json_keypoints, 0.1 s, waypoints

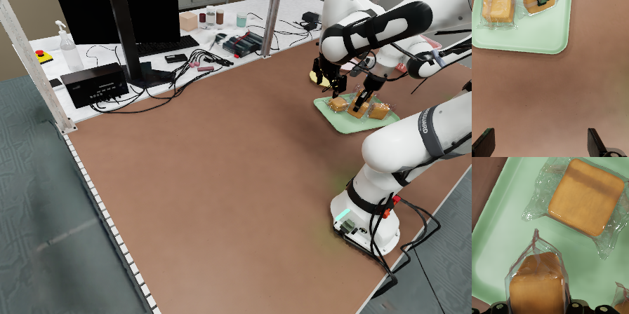R 294 75 91, 4 2 -100, 16 -99 -2, 42. L 338 351 253, -7 -30 -95, -97 25 0, 89. Camera -44 1165 767, 47 -48 -75, -63 -77 10
{"right": {"points": [289.3, 72.3, 210.6, 289.2, 105.7, 91.3, 299.4, 44.8, 90.2]}, "left": {"points": [347.2, 387.1, 367.3, 285.6, 364.0, 253.1, 391.0, 337.2, 253.4]}}

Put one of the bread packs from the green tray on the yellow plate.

{"right": {"points": [290.7, 77.9, 238.5, 289.4, 108.1, 118.4, 299.2, 47.1, 118.8]}, "left": {"points": [346.7, 386.2, 366.9, 285.3, 363.8, 252.5, 390.7, 336.8, 253.0]}}
